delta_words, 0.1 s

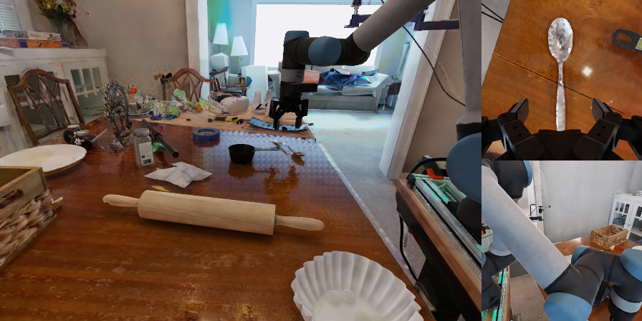R 172 248 873, 0 100 -1, -92 0 -39, 79. Camera 329, 1 40 92, 100 -3 0

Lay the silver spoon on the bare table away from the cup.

R up 56 away 1 tipaway 1 open 5
